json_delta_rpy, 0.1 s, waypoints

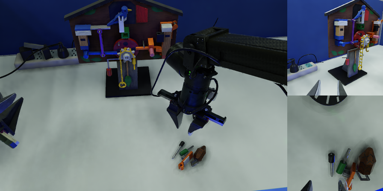R 340 -118 67, -12 10 -99, -63 -78 0, 28. L 364 270 188, 79 -60 14, -61 -80 0, 19. Camera -43 22 618, 68 -6 -73, -9 -100 0

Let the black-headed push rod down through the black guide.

{"right": {"position": {"x": -5.0, "y": -1.1, "z": -0.6}, "rotation": {"roll": -0.1, "pitch": 1.3, "yaw": 0.2}, "grip": 0.30}, "left": {"position": {"x": -0.5, "y": 0.2, "z": 0.0}, "rotation": {"roll": 0.1, "pitch": -0.1, "yaw": 0.3}, "grip": 0.20}}
